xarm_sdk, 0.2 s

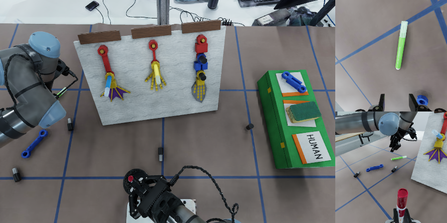R 191 80 199, 47 68 -57, 74 -65 -16, 14. L 502 488 117, -20 55 -81, -48 -78 -41, 44. Camera 199 -14 797, 34 -2 -94, -1 -100 2
right.set_servo_cartesian([191.2, 79.9, 198.6, -164.1, -54.0, 35.6])
right.set_gripper_position(131)
left.set_servo_cartesian([501.6, 487.5, 117.0, -153.4, 24.7, -19.7])
left.set_gripper_position(426)

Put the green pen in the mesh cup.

right.set_servo_cartesian([191.2, 79.9, 198.5, -164.1, -54.0, 35.7])
right.set_gripper_position(4)
left.set_servo_cartesian([575.9, 468.2, 84.0, -177.3, 29.8, -31.8])
left.set_gripper_position(369)
